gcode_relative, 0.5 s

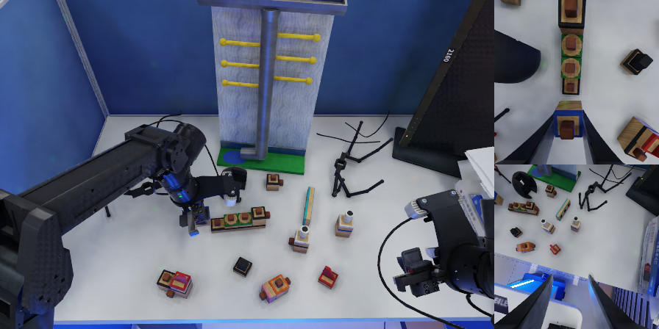R 219 -275 214, 55 13 -82, 24 -97 0, 49. L 398 82 63, 4 -26 -96, -99 -14 -1, 31. Camera -2 2 703, 65 -3 -76, -3 -100 1

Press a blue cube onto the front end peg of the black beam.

T1 G91 G1 X0.0 Y0.0 Z0.0 A0.0 B0.0 C0.0 S49.7
T2 G91 G1 X7.0 Y-25.1 Z2.9 A-0.1 B-0.2 C-2.2 S0.0
